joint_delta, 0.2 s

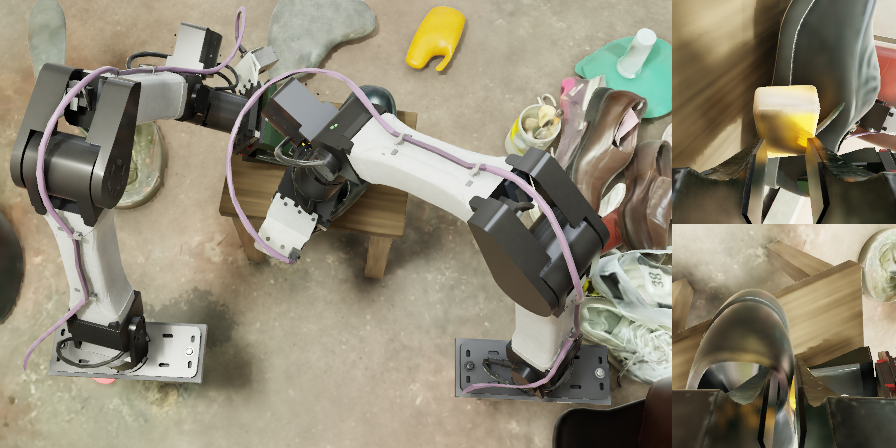R joints 52 107 74 -43 -21 -106, 226 58 352, -15 40 -91, 36 88 33, 13. L joints -11 115 57 -13 60 -19, 294 66 329, -1 -88 -47, -4 -47 88, 30. Camera -115 -15 1292, 30 2 -95, 5 -100 0

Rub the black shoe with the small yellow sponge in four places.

R503501501508493497487 L493519532475504502488
